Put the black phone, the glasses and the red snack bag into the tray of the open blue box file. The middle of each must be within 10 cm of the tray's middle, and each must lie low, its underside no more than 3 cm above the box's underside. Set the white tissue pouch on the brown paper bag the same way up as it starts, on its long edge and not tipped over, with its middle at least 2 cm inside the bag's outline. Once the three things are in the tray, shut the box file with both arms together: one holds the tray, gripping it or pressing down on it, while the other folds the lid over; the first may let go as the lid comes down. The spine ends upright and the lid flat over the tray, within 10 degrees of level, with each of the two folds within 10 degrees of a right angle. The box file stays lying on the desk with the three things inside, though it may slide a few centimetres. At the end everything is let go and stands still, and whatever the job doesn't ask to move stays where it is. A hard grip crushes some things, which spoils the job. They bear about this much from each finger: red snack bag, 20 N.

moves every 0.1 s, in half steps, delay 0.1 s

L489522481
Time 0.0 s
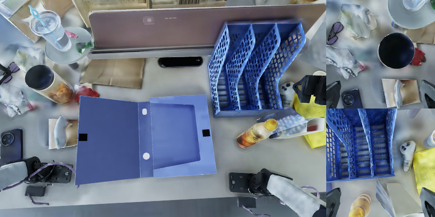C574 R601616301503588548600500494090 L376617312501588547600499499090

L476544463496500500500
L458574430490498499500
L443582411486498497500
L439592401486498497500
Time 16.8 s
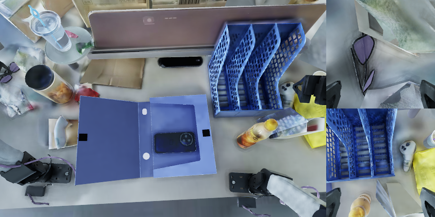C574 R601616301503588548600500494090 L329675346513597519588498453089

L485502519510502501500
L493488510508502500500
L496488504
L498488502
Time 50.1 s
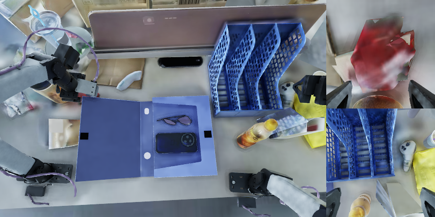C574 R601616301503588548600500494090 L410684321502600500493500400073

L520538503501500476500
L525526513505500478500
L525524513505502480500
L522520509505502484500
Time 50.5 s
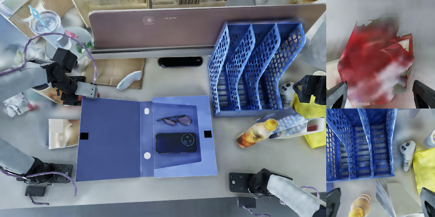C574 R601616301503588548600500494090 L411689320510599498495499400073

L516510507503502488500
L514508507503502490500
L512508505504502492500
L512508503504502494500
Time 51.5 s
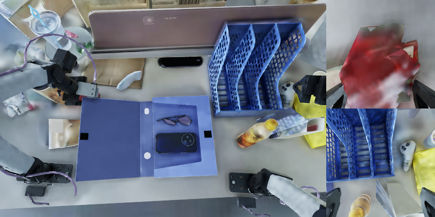C574 R601616301503588548600500494090 L412690321514599499495500400070

L510508501502502496494
L510508501502502496494
L508508500502502496494
L508508500502502496494
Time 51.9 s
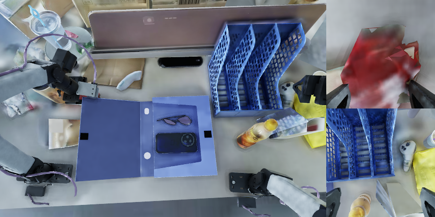C574 R601616301503588548600500494090 L412690321514599499495500400062

L508508500502502496494
L508508500502502496494
L508508500502502496495
L508508500502502496495
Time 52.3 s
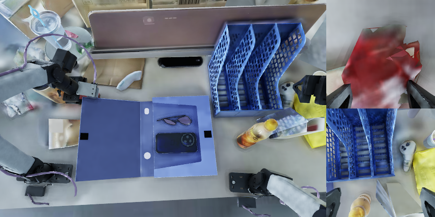C574 R601616301503588548600500494090 L412690321514599499495500400060

L508508500502502496507
L508508500
L508508500
L508508500
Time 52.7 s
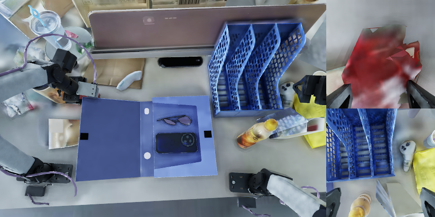C574 R601616301503588548600500494090 L412690321514599499495500400060

L508508500
L508508500
L508508500
L508508500
L504492508
L501474514504502498500
L501458520510502499500
L501444528518502503500
L504432534530502506500
L504420538538504508500
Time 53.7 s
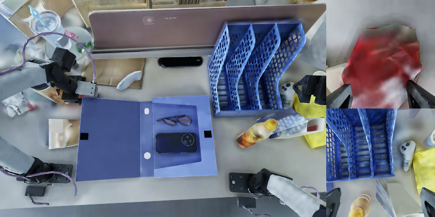C574 R601616301503588548600500494090 L412688321513599500495501400060

L508414538543502510500
L512422533543502510500
L513430527539500510500
L513432525534498508500
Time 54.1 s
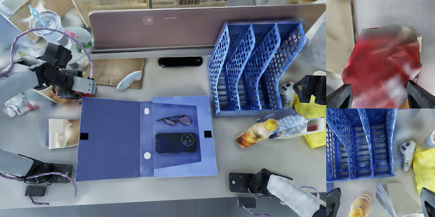C574 R601616301503588548600500494090 L412676325508598518491518402060

L515428525528498507500
L517426523522496503500
L521420523518496499500
L525414523516496497500
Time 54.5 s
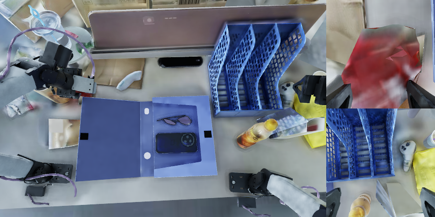C574 R601616301503588548600500494090 L414670327505597524490524403060

L550410503512498497500
L573410484508498498500
L610422452502496496500
L629436431498492496500
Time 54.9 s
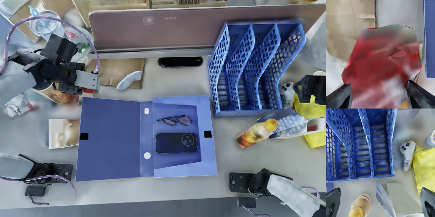C574 R601616301503588548600500494090 L422661326505597525489526404060

L636458417492486496500
L636476415488482497500
L630502415486478497500
L628516413486476497500
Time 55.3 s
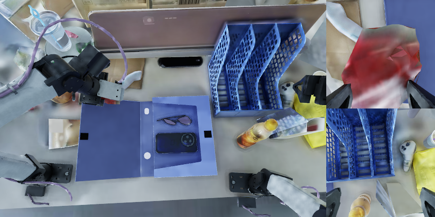C574 R601616301503588548600500494090 L446656312507598520487520403060

L630526413486476493500
L634530415487476491500
L638534417487476487500
L642534415487478485500
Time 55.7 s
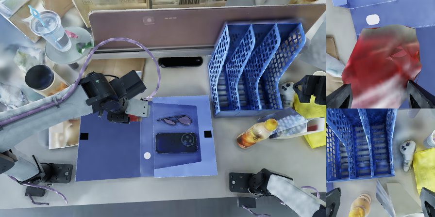C574 R601616301503588548600500494090 L468664295504599510493511401060

L646538414487478481500
L650540414487480479500
L650550416489482477500
L648556420489482475500
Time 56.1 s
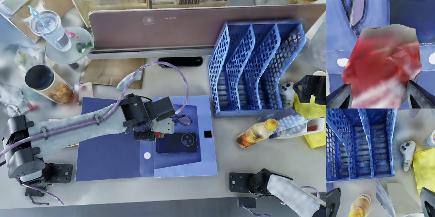C574 R601616301503588548600500494090 L488673280507600503499503400060

L623560438493486478500
L602558455495488480500
L571538478499490484500
L554522491501492484500
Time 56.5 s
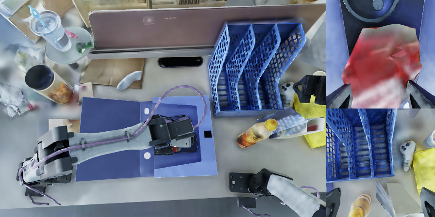C574 R601616301503588548600500494090 L500685270510600500502499400060

L542500502503494484500
L536496500503496486500
L528496499501498490500
L524496499502498492500
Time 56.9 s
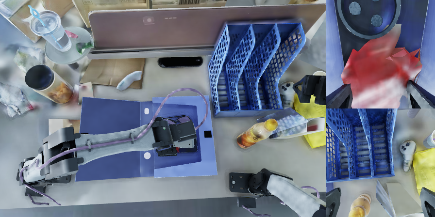C574 R601616301503588548600500494090 L503687270513599500504500400060

L522496499502498492500
L524494499502498492500
L524494497502498492500
L524494499502500492500
L524494499502500492500
L524494499502500492500
L524494499502500492500
L524494497502500492500
L520496497502500492500
L514496499502498494500
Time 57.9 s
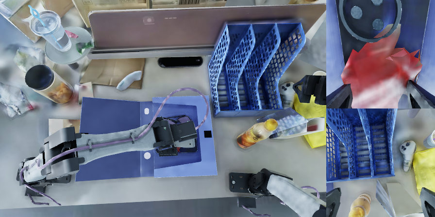C574 R601616301503588548600500494090 L504687271514599500505500400060

L512496499
L508496500
L508496500
L508496500
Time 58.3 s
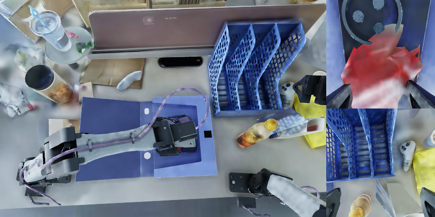C574 R601616301503588548600500494090 L505687271515599501505500400060

L508496500
L508496500
L508496500
L508496500
L506498500
L506496500
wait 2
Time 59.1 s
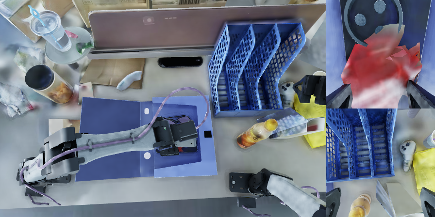C574 R601616301503588548600500494090 L505687271516599501506500400060

hold
R475506487500496500500 L502498500500502500517
R453510474500492500500 L502498500500502500517
R414528456500466502500 L494472500500502500510
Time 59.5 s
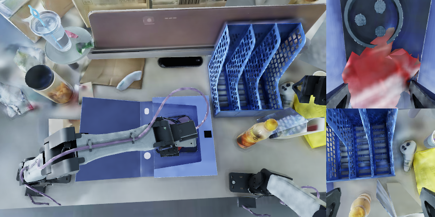C574 R598617300502588547600500497090 L506686271516599501506500400075

R391540446502444502500 L484450503
R381554444502424502500 L453416514500500498500
R375558452504410504500 L423384524
R380562460506404504500 L386370536501502490500
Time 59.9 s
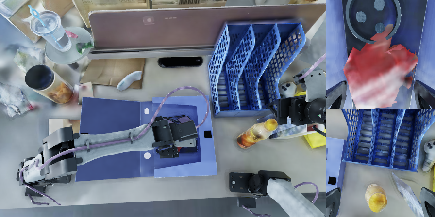C574 R581626290486589544596501529090 L502681271515599500506500400076

R380564464508400506500 L364376549501500486500
R382570464510398505500 L348408552499500486500
R384574464510396507500 L350432546499502484500
R392586456513396509500 L352448536499506480500
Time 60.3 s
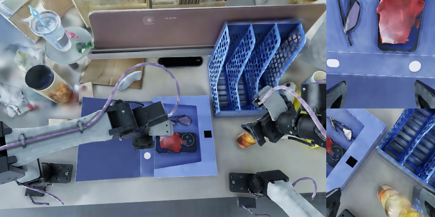C574 R565637283467589532574503567090 L481666279520598501510499401076

R397594449513398509500 L353452528499506474500
R411604439513402511500 L355454522500508468500
R420606432515408513500 L357458515500508464500
R439606441515422513500 L356468505502508460500
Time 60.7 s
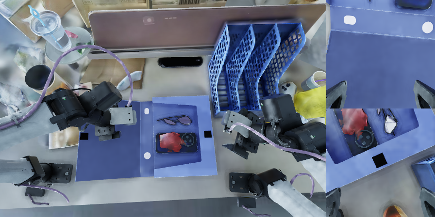C574 R550658272453588509527505596090 L451659286532595501515496401076

R451602450515434513500 L358474497502510458500
R465574474513456513500 L359492483506512454500
R471552489511472513500 L362506471507516452500
R476530499509484512500 L377540452511520451500
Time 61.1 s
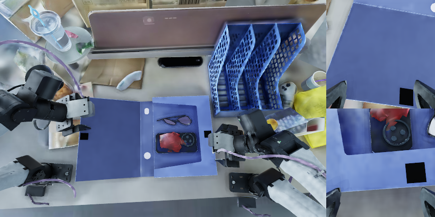C574 R546673264450587499502503600090 L424657289550587507522495403076

R480522499507488510500 L395560441515524451500
R486522495502492508500 L437580439518528457500
R489522491500494506500 L469586450522530463500
R491524488498494504500 L506572466523528473500
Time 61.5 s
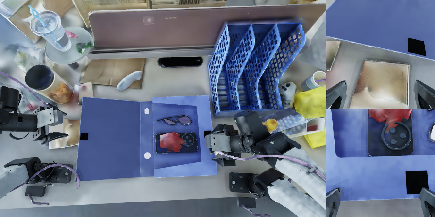C574 R544676266448585501499499600090 L407669283562578509523492403076

R491524488496494504500 L517556485523522481500
R493520488496496504500 L516526503523514487500
R499520488 L512508505517508489500
R505520488 L512498501512504491500
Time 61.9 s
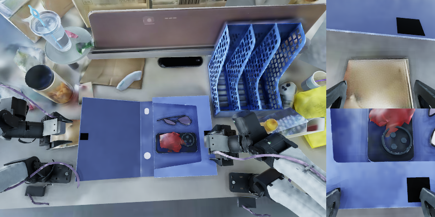C574 R542677266444583500498498600090 L408679281568573507512498401076

R509520486496498494500 L514494493506502492500
R509520486496498494500 L513496487504502492500
R511520485496498494500 L513494485501502490500
R511520487496498492500 L513494485499500490500
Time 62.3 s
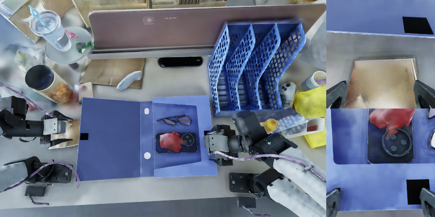C574 R542677266444583500498498600090 L407679282568573509512501401076

R511520485496498492500 L513494485499502490500
R511520485496498492500 L513494485499502490500
R511520485496498494500 L513494483499502490500
R511520487496498494500 L513494483499502490500
R511520485496498492500 L513494483499502490500
R509520486496498492500 L513494483500500492500
R511520485496498494500 L513494483498500492500
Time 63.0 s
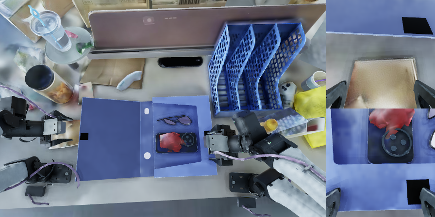C574 R542677266444583500498498600090 L408679282568573509512501401076

R511520487496498494500 L513494483498500492500
R511520485496498492500 L511496483497500490500
R511520485496498492500 L511496485497500490500
R511520485496498492500 L513496483497500490500
R511520485496498492500 L513494483497500490500
R511520487496498492500 L513494483497500490500
R511520485496498492500 L513496483497500490500
R511520485496498492500 L513496483497500490500
R511520485496498492500 L513496483497500490500
R511520487496498494500 L513494483497500490500
R511520487496498492500 L513496483497500490500
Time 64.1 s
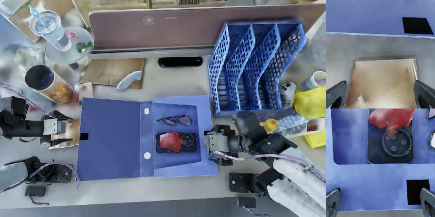C574 R542677266444583500498498600090 L408679282569572509512501401076

R511520485496498492500 L511494485498500492500
R511520485496498492500 L509494487498500494500
R511520485496498492500 L507494488498500494500
R517532487496498498500 L523494489498502494500
R523542487494498504500 L540494490498502494500
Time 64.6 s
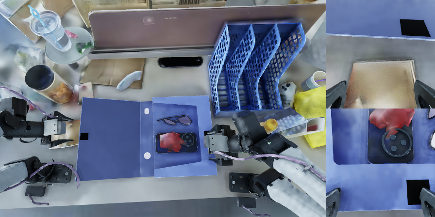C574 R542677266443582500497498600090 L408679282569572509512501401076

R521542485494498504500 L560488491500502492500
R521538485498496496500 L568482494497498490500
R519536485501494490500 L570468500497496490500
R521536487501494486500 L570456502495494490500
